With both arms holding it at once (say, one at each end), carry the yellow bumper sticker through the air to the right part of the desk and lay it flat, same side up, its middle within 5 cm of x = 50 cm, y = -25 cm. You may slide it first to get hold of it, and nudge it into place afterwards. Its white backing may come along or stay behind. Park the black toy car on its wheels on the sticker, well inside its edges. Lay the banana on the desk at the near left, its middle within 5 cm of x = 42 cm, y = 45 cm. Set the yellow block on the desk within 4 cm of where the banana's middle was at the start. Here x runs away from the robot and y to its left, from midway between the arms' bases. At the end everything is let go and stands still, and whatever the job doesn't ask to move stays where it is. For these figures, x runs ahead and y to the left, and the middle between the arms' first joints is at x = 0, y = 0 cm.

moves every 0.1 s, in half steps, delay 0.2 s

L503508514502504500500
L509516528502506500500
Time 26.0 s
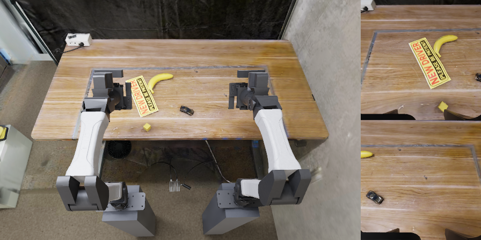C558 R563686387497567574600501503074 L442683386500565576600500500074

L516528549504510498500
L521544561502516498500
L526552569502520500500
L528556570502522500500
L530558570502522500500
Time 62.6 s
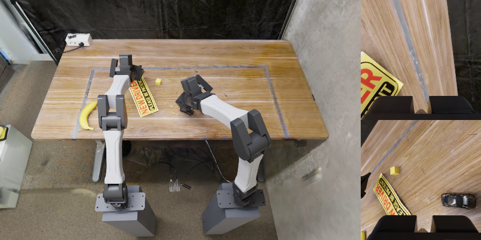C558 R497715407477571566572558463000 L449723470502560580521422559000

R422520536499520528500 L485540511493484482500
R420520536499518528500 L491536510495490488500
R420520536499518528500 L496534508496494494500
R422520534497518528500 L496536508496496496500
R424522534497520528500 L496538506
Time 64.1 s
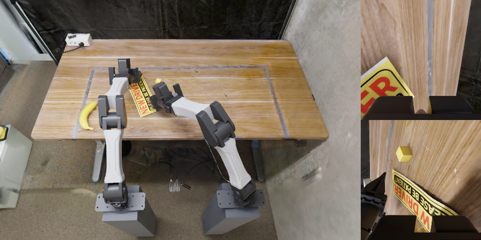C558 R462728420466565568534576445000 L445731472501564577502423564000

R477516511500506506500 L502496500
R480518509498506506500
R480520507498506506500
R484518505498504504500
R488516505
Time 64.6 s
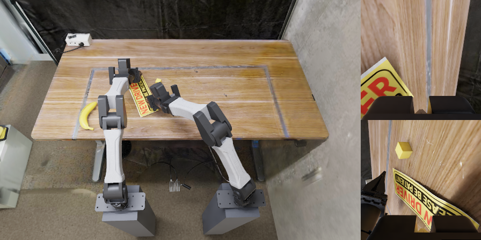C558 R458729422465564568530577443000 L445731472501564577502423564000

R492512504
R494512504
R494514504
R494514504
R494512502
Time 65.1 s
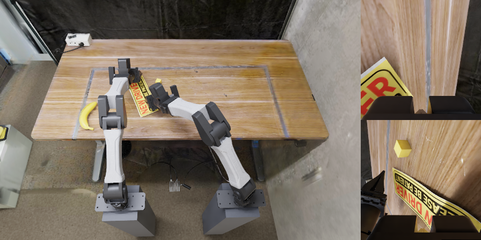C558 R457729422465564568528577443000 L445730472501563577502423563000

R496508500
L500494500
L500494500
R500498504 L500494500
L500494500
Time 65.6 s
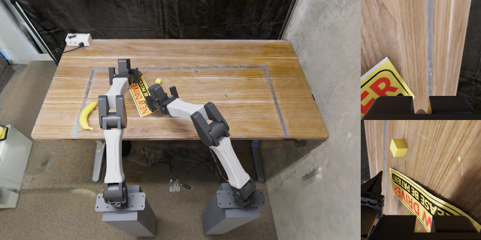C558 R456731422465564568528577442000 L445731472501564577502423564000

L498494500
L500494500
L500494500
L500494500
L498494500
L500496500
L500496500
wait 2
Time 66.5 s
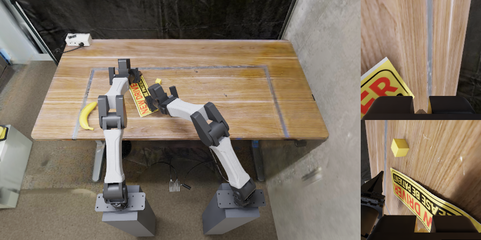C558 R456731422465564569528577443000 L445731472501564577502423564000

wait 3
R500512500 L502512502
R500522502 L502524504
R500534504 L502534506
R500540504 L502546508
R502540498 L500556504
